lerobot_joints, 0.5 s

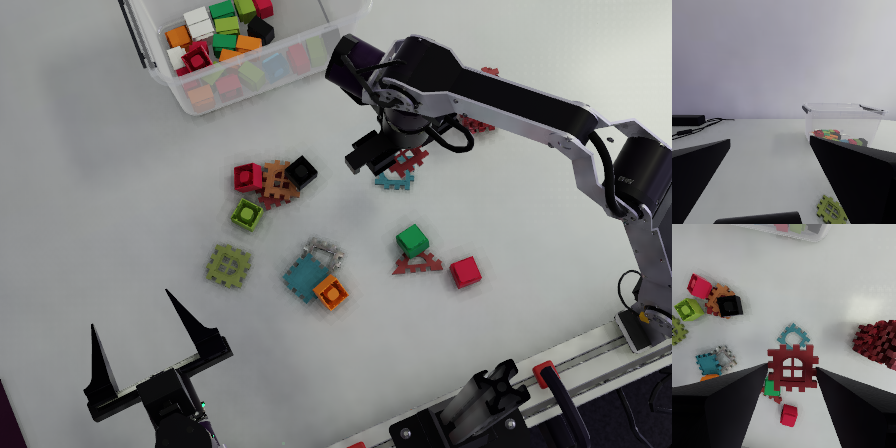R joints 35 116 94 -67 1 23, 317 -75 114, 1 -1 -100, 19 -98 1, 52. L joints 4 1 1 -4 1 1, 239 304 196, 100 5 -7, 5 -100 -2, 88. Camera -57 186 1381, 24 -11 -96, -41 -91 0
{"right_j1.pos": 34.7, "right_j2.pos": 116.1, "right_j3.pos": 93.7, "right_j4.pos": -67.0, "right_j5.pos": 0.8, "right_j6.pos": 23.5, "right_grip.pos": 59, "left_j1.pos": 4.1, "left_j2.pos": 1.0, "left_j3.pos": 0.9, "left_j4.pos": -3.6, "left_j5.pos": 0.7, "left_j6.pos": 0.9, "left_grip.pos": 100}

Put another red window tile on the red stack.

{"right_j1.pos": 23.8, "right_j2.pos": 111.2, "right_j3.pos": 91.2, "right_j4.pos": -68.7, "right_j5.pos": 0.5, "right_j6.pos": 23.5, "right_grip.pos": 39, "left_j1.pos": 4.1, "left_j2.pos": 1.0, "left_j3.pos": 0.9, "left_j4.pos": -3.6, "left_j5.pos": 0.7, "left_j6.pos": 0.9, "left_grip.pos": 100}
